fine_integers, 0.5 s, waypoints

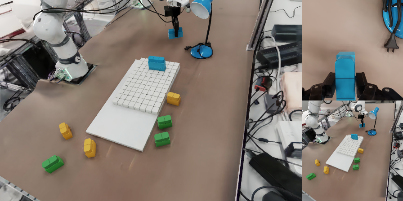R 513 466 78, 3 0 -100, 44 -90 1, 31. Camera 857 -626 722, -33 57 -75, 92 37 -12
51314,46599,7785,30503,7124,413,3097

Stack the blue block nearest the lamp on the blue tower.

50069,31475,18175,31101,4151,-24,2
